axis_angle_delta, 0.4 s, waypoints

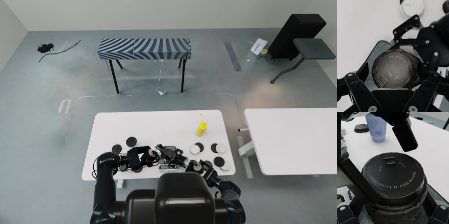R 344 -9 64, 45 78 -44, 87 -50 0, 83. L 349 -10 114, 29 -49 -82, -86 -50 0, 85. Camera 56 4 1252, 49 -1 -87, -2 -100 1

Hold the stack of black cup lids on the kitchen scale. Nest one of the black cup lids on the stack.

right gripper: 7.9
left position: -0.1 -0.1 0.1; rotation: -0.69 -0.32 -0.65 0.7; gripper: 8.7
